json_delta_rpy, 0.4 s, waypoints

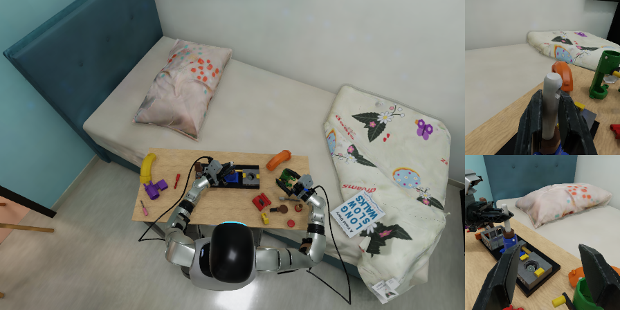R 333 -214 289, 67 75 0, 75 -67 0, 60. L 392 -4 239, 63 -77 3, -77 -63 0, 14. Camera -105 -14 1226, 48 1 -87, 6 -100 2

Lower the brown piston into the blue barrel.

{"right": {"rotation": {"roll": -0.1, "pitch": -0.1, "yaw": 0.0}}, "left": {"position": {"x": -0.2, "y": 0.2, "z": -7.5}, "rotation": {"roll": 0.3, "pitch": 0.6, "yaw": -0.2}, "grip": 0.00}}
